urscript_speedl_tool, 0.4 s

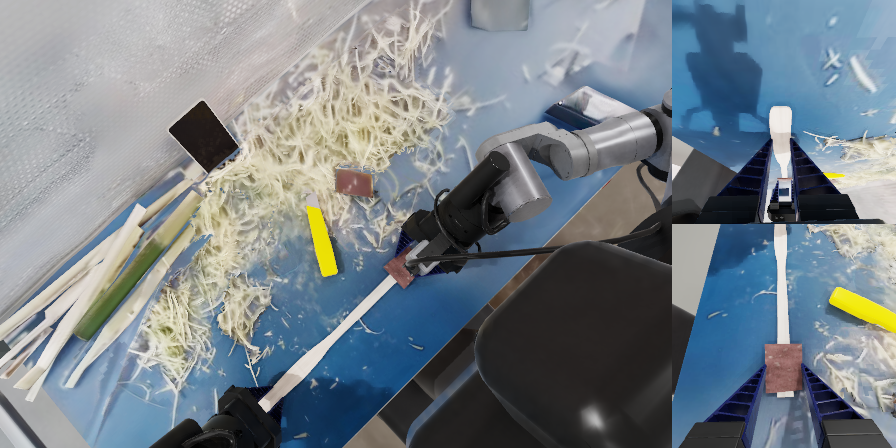R 125 964 93, -46 78 -43, -69 -1 72, 51. L -121 966 -143, 28 93 26, -68 0 73, 26. Camera 979, -1 98 17, 100 1 0

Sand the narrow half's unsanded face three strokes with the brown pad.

speedl(in_tool([-0.037, 0.000, -0.029, 0.00, 0.00, 0.00]), a=5) # right
rq_move(231) # right
speedl(in_tool([0.000, 0.000, 0.000, 0.00, 0.00, 0.00]), a=5) # left
rq_move(255) # left
